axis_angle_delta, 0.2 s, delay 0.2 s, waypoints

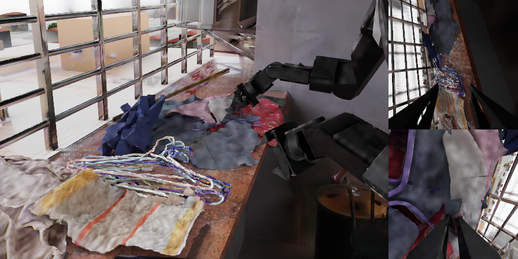R 493 -493 51, 69 -9 -72, 71 -7 70, 13. L 249 151 135, 64 -55 -53, -51 21 -83, 62. Camera 132 1018 492, 31 -90 -32, -95 -32 0

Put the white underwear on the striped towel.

right position: 0.4 0.4 8.5; rotation: 0.22 -0.98 -0.02 1.2; gripper: 0.0
left position: 0.0 0.0 0.1; rotation: -0.75 0.12 0.65 0.4; gripper: 6.1
